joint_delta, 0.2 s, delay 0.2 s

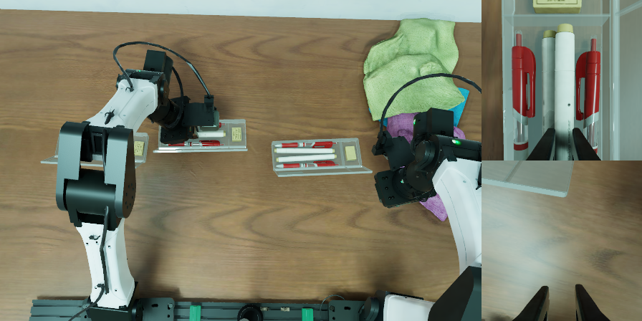R joints -8 85 58 -63 -3 -22, 243 -274 113, 1 6 -100, 23 -97 -6, 16. L joints -7 126 87 -49 26 84, 406 137 29, 1 -42 -91, -100 -2 0, 11. Camera 37 40 930, 32 -2 -95, 1 -100 2

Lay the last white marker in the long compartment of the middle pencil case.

R500500500500500500499 L500502504499500498512
